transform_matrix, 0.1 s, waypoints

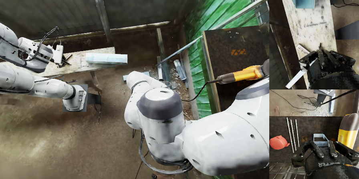R -84 -757 424, 0 1 -100, 99 14 0, 51. L 260 377 17, -2 -22 -97, -100 4 1, 6. Camera -90 -208 936, 13 -1 -99, -1 -100 1
right matrix: -0.141 0.990 -0.002 -0.084 0.990 0.141 0.007 -0.757 0.007 -0.001 -1.000 0.424; gripper: 0.051
left matrix: -0.041 -0.999 -0.016 0.260 -0.973 0.043 -0.225 0.377 0.225 0.007 -0.974 0.017; gripper: 0.006

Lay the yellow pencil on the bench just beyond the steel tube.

right matrix: -0.141 0.990 -0.006 -0.083 0.990 0.141 0.002 -0.756 0.003 -0.006 -1.000 0.416; gripper: 0.011
left matrix: -0.041 -0.999 -0.013 0.260 -0.974 0.043 -0.224 0.377 0.224 0.004 -0.975 0.017; gripper: 0.000
